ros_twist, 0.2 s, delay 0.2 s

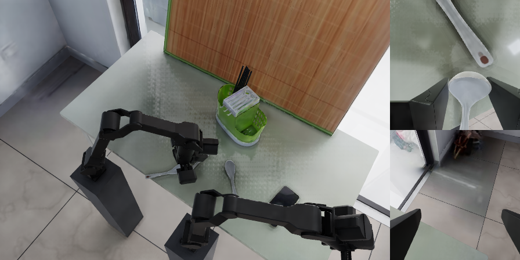R 188 -649 251, 30 -68 -67, -92 -40 0, 86. L 189 -46 37, -12 12 -99, -68 -73 0, 34. Camera -211 -385 1183, 43 29 -86, 56 -83 0

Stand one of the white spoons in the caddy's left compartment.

right_twist: {linear: {x: 0.000, y: 0.000, z: 0.000}, angular: {x: 0.00, y: 0.00, z: 0.00}}
right_gripper: {position: 0.086}
left_twist: {linear: {x: 0.174, y: 0.005, z: 0.190}, angular: {x: -0.27, y: -0.23, z: 0.05}}
left_gripper: {position: 0.000}
